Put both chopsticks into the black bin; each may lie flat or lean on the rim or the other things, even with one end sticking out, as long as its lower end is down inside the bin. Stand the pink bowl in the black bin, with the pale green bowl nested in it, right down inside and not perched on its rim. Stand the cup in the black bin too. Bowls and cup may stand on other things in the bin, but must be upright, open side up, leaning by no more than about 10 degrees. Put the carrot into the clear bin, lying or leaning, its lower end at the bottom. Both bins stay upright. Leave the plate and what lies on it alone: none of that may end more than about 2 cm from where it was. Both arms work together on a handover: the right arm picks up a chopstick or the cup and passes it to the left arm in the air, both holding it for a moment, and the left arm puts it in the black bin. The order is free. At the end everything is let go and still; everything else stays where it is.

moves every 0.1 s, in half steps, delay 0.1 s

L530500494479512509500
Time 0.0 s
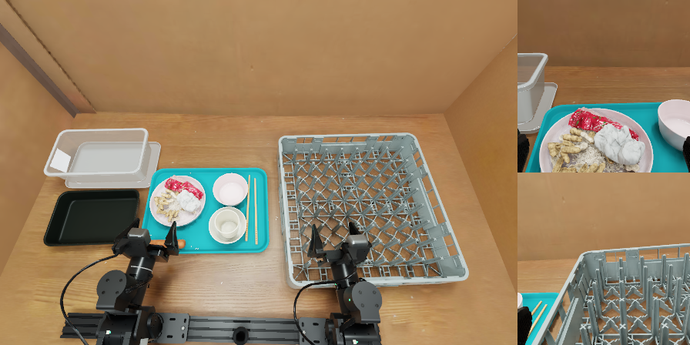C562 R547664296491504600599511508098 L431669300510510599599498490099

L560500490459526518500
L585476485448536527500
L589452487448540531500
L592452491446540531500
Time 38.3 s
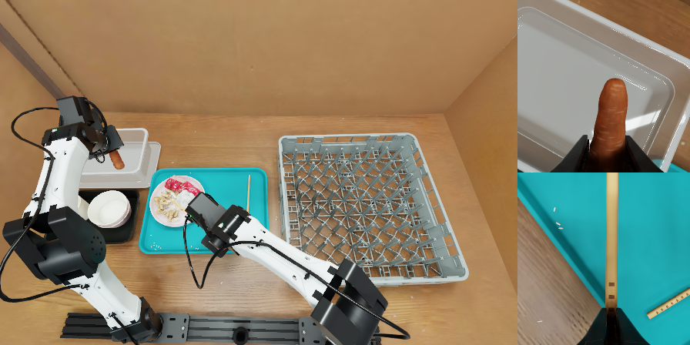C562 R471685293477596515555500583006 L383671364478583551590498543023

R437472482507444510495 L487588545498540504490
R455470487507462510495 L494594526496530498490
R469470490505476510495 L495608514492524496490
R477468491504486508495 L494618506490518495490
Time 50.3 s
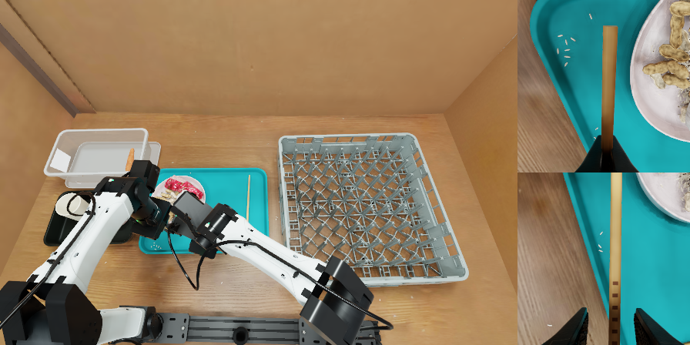C562 R461682290468594509529501596029 L430687300501600497529502596004

L500496498
R520486497 L474494506
R540474492 L449492513
R558476493502520500512 L411490515502498500496
R564486496502538500512 L387488519506498500496
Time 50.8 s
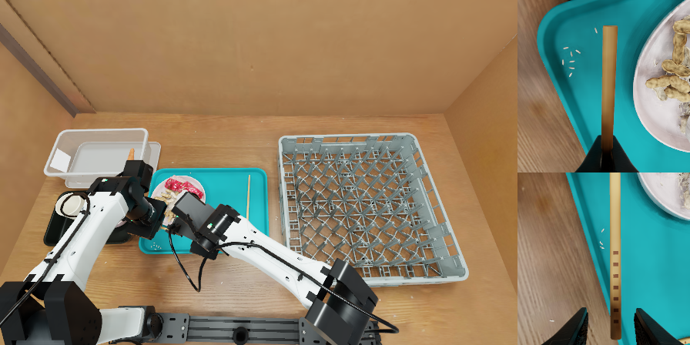C562 R463680289468594509529500596033 L425687300501600496527503596004

R565508510500562498506 L361484520512494499496
R561524522500578496500 L347486515516494499496
R562530528500590496500 L341488513518494499496
R562530530500596496500 L342488511516496499496
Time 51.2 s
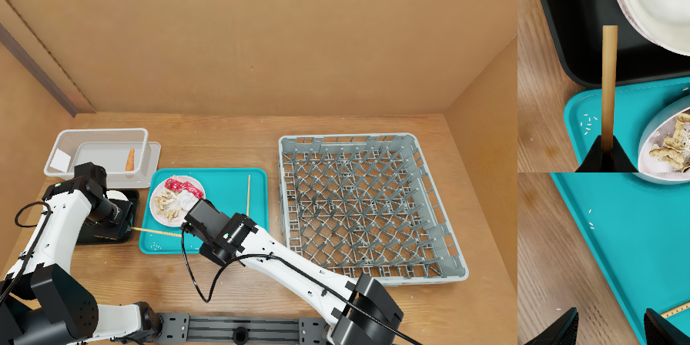C562 R471680288470594516551502586041 L401688300501600499515501599004

R564528532502598496500 L343488513518496499496
R564528534504600498500 L341490515520496499496
R562530534504600498500 L343496515520494499496
R560530535506600498500 L347504515520492499496
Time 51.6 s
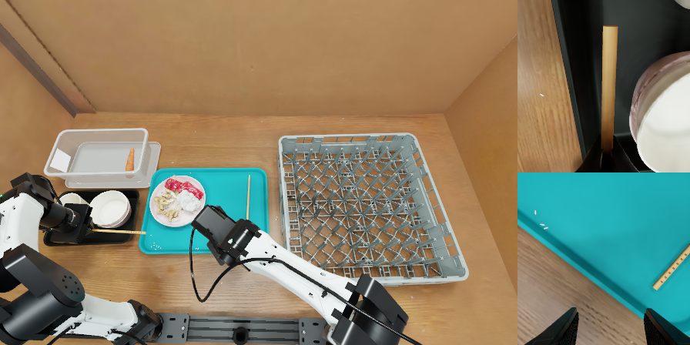C562 R478685290481595525583502556041 L374689299501600504505496600004

R556532535506600498500 L391538516518498499496
R556540533506600496500 L433568516514502499496
R554560535504578494500 L477576515510506497496
R556572535502558492500 L502582504504506494496
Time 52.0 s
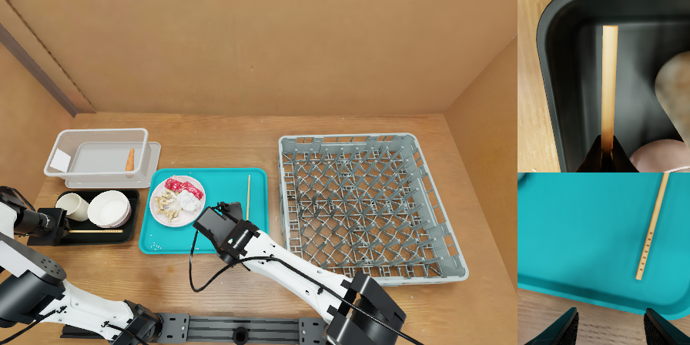C562 R483688294492594532599503516041 L355698300499599511501489599004

R548570531501536490500 L508566500502504492496
R537562524501522490500 L506552500504502494496
R529544516501512490500 L504528502504502496496
R529530510501508488500 L504512500504502496496
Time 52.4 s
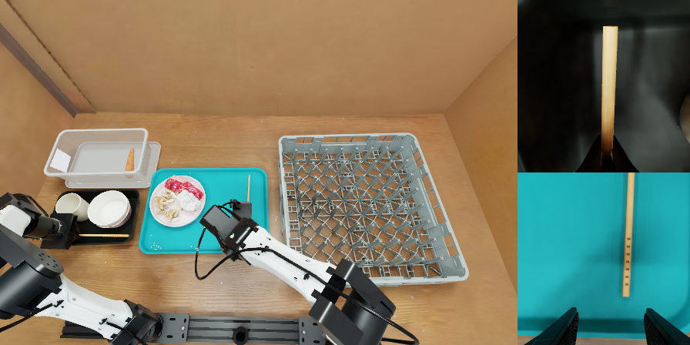C562 R486696298497594533600504499041 L355709300500599510502490599004

R525522509501508490500 L502504502504502496496
R523520509501508490500 L502502502504502496496
R522520507501508490500 L502502502504502496496
R522520507501508490500 L502502502504500496496
R524520507501508490500 L502502502504500496496
R522520507501506490500 L502502502504500496496
R522520507501506490500 L502502502504500496496
R524520507501506490500 L502502502504500496496
R524520507501506490500
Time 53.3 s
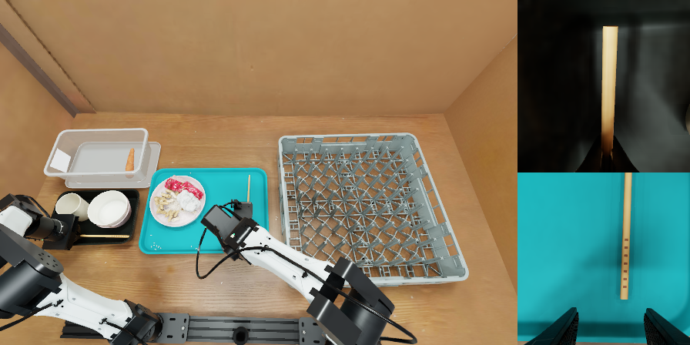C562 R487697298497595533600504499041 L356709300501599511502489599004

R524520507501506490500
R523520509501506490500
R523518509501506490500
R518516507501506490500
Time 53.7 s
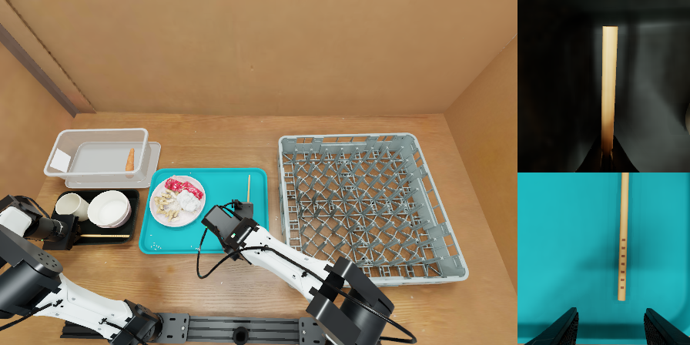C562 R487697298498595533600503498041 L356710300502599512502488599004

R516514505502506492500
R516514505502506492500
R514512503502504494500
R514512503502504494500
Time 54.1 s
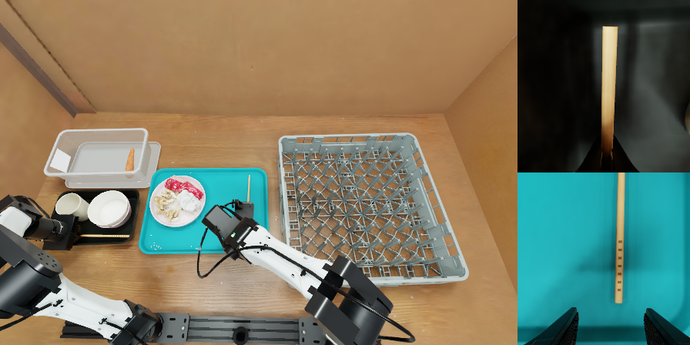C562 R488698298499594533600502498041 L356710300502599512502488599004

R514512503502504494500
R514510505502504494500
R514510505502504494500
R514510505502504494500
R514510503502504494500
R514510503502504494500
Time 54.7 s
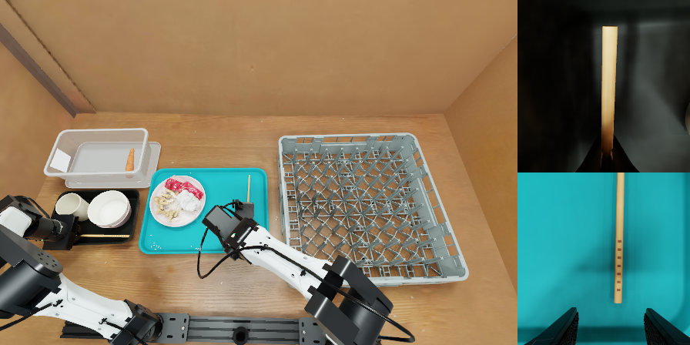C562 R488698298499594533600502498041 L356710300502599512502488599004

R512508503500504494500
R510508503500504496500
R508508504
R509528514 L498500500500500500514
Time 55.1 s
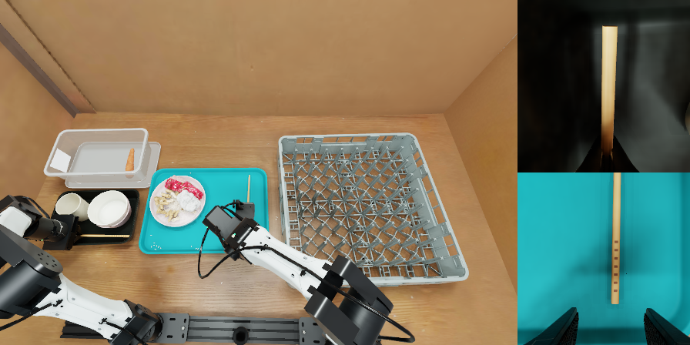C562 R489698298500594533600501497041 L356710300502599512502488599004

R509548523 L498500500500500500512
R516566527500502494500 L498498500500500500508
R517572523498500492500
R515562517498498492500 L496482502502500504500
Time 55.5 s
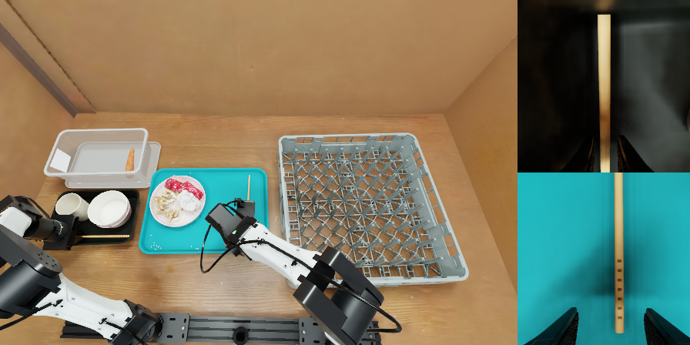C562 R488705303499594535600503495041 L356710300502599512502488599016

R513550513496498492500 L492466504504500506500
R512532505496498494500 L490446503506500506500
R510518503 L486424505508500508500
R508512500498498496460 L483392509509502510500
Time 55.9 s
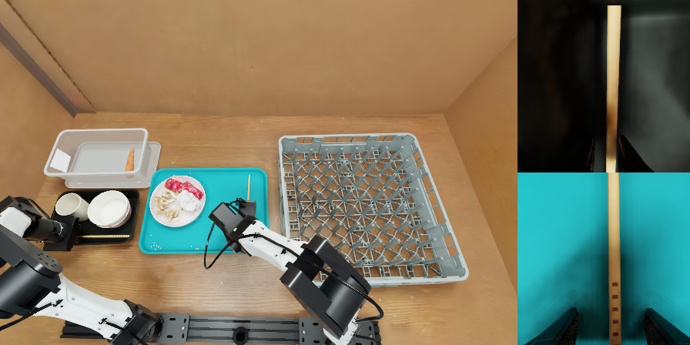C562 R489711305501594534600501495041 L357709299504599510502490599016

R508512498498498496460 L481370513509502512500
R506512498498498496483 L493364516509502512500
R508514496498498494495 L507368514509500510500
R508512496498498496495 L537382514507506512500
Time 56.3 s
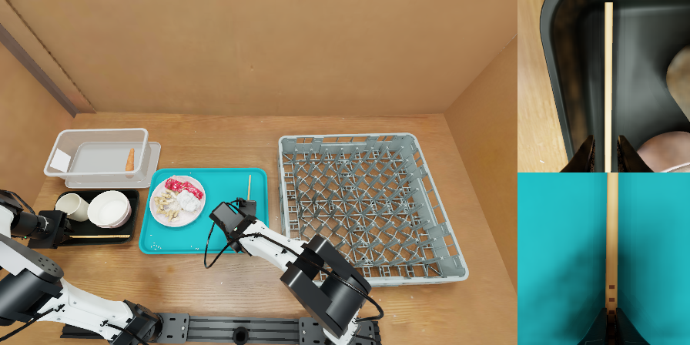C562 R489711305501594534600501495006 L357695298506599509502491600015

R508512496498498496495 L561392514505510512500
R504490500500498498495 L587410519503512512500
R500466506502498500495 L597426518503510512500
R500426506 L605442508499508510500
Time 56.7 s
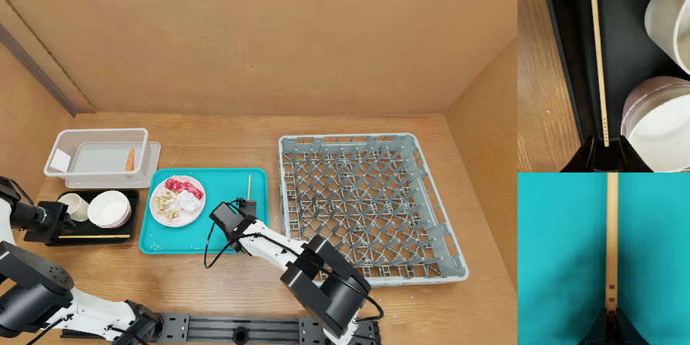C562 R490711305501594534600501495006 L368681300506599509509491599015

R496386508 L612454499494506506500
R479350511506498506495 L610458498494506506500
R469334510508498508495 L610458498496504508500
R456368501506476508495 L608458496496504508529
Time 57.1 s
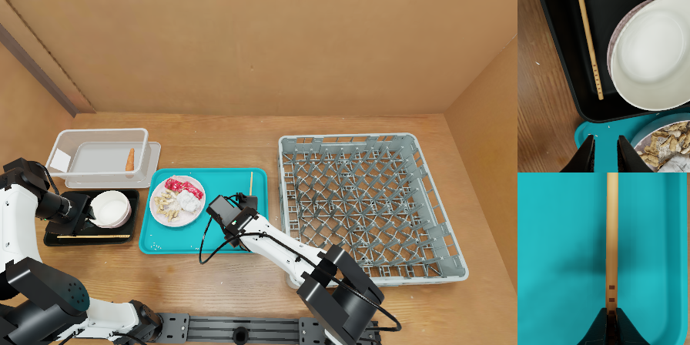C562 R491696304505595530600496495006 L386675301505600506518494598015

R448404493506454508495 L608458494496504508529
R443440477504430504495 L606462494494502508514
R440458469502414502495 L604462494496502506500
R432466466500404502495 L596466496498500508500
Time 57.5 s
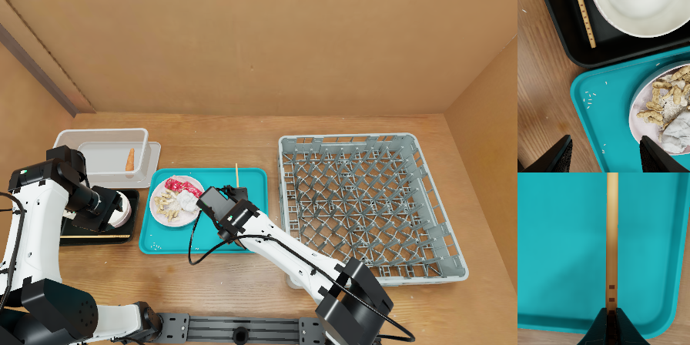C562 R485684303497595532599498515006 L406670301504600500527499596044

R426472464502400504495 L588466499500500508500
R420478461502396506495 L576478500504498508500
R415480459502396506495 L564488502506496508500
R415482457500396506495 L548502499508494506500
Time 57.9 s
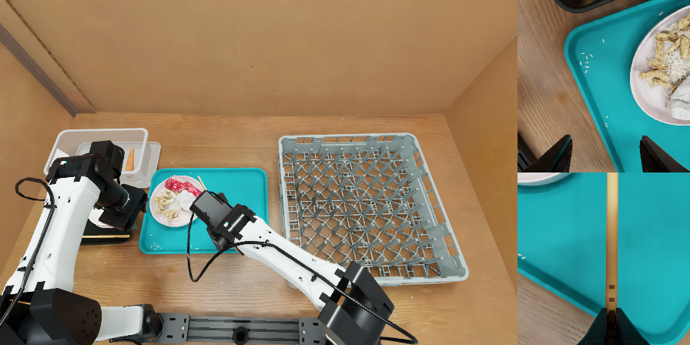C562 R477683298484595526582498557006 L421669301503600495532504595044

R411486459500396506495 L536516492506492506500
R422496463500406504495 L523518489504492506500
R432500464498416502495 L517514489504494506500
R452496473498442504495 L508504492506494504500
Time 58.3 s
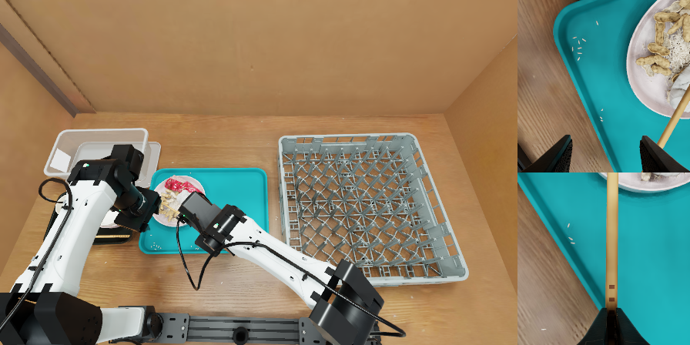C562 R466683293473595516548499588006 L427673300502600495531504595044

R469492482498464504495 L504496494506496504500
R479492485498480504495 L502490496506496504500
R481490489498486504495 L502488496506498504500
R483492489498490504495 L502488496506498504500
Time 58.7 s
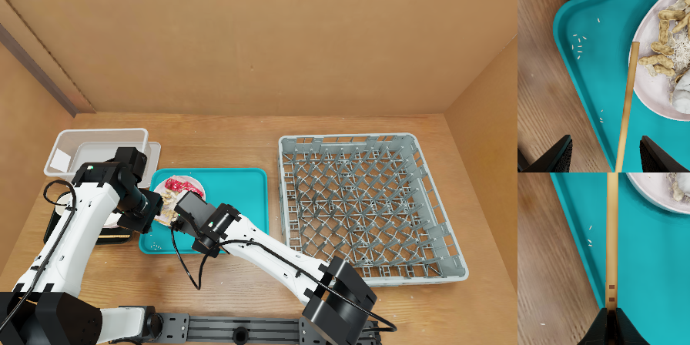C562 R463683292470595512533499594006 L427674300502600495530504595044

R483492491498492504495 L502490496506498504500
R483492491498494502495 L502490496506498504500
R485492491498494502495 L502490496506498504500
R483492491498494504495 L502490496506498504500
R485492491498494502495 L502490496506498504500
